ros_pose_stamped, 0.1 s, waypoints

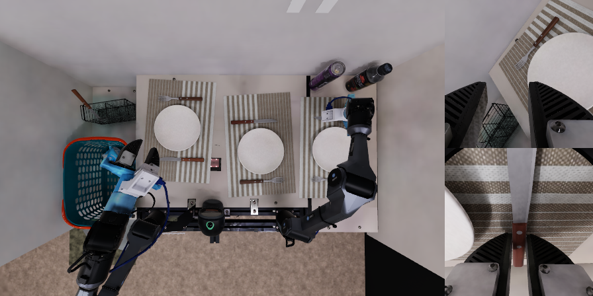R 445 -558 21, 2 -50 -86, 100 0 3, 15. L 310 230 243, 81 -10 -58, -51 -61 -61, 37. Camera 300 0 761, 2 -1 -100, 0 -100 1
right_pose: {position: {x: 0.4449, y: -0.5585, z: 0.0205}, orientation: {x: 0.687, y: 0.679, z: -0.176, w: 0.192}}
right_gripper: {position: 0.0151}
left_pose: {position: {x: 0.3099, y: 0.2303, z: 0.2432}, orientation: {x: -0.785, y: 0.413, z: -0.431, w: 0.163}}
left_gripper: {position: 0.0369}

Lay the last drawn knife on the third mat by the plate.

right_pose: {position: {x: 0.4418, y: -0.5608, z: 0.0215}, orientation: {x: 0.685, y: 0.678, z: -0.184, w: 0.192}}
right_gripper: {position: 0.0089}
left_pose: {position: {x: 0.3099, y: 0.2301, z: 0.2435}, orientation: {x: -0.784, y: 0.412, z: -0.433, w: 0.166}}
left_gripper: {position: 0.0376}
